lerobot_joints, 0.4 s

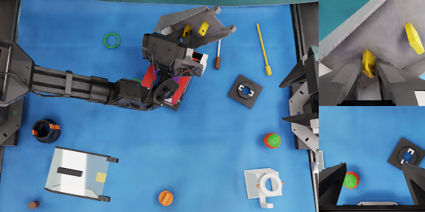R joints 7 -52 48 -3 64 6, -11 -267 226, -1 50 -87, 100 1 0, 64. L joints -4 31 2 86 61 -129, 173 -66 165, 90 -38 -22, -35 -92 15, 14. Camera -153 3 790, 22 -1 -97, 1 -100 1
{"right_j1.pos": 7.1, "right_j2.pos": -52.3, "right_j3.pos": 48.4, "right_j4.pos": -3.0, "right_j5.pos": 63.8, "right_j6.pos": 5.7, "right_grip.pos": 95, "left_j1.pos": -3.7, "left_j2.pos": 31.2, "left_j3.pos": 2.3, "left_j4.pos": 85.8, "left_j5.pos": 61.1, "left_j6.pos": -128.8, "left_grip.pos": 20}

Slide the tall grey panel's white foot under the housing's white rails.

{"right_j1.pos": 7.1, "right_j2.pos": -52.3, "right_j3.pos": 48.4, "right_j4.pos": -3.0, "right_j5.pos": 63.8, "right_j6.pos": 5.7, "right_grip.pos": 96, "left_j1.pos": -3.7, "left_j2.pos": 32.1, "left_j3.pos": 2.8, "left_j4.pos": 85.1, "left_j5.pos": 60.3, "left_j6.pos": -129.3, "left_grip.pos": 0}
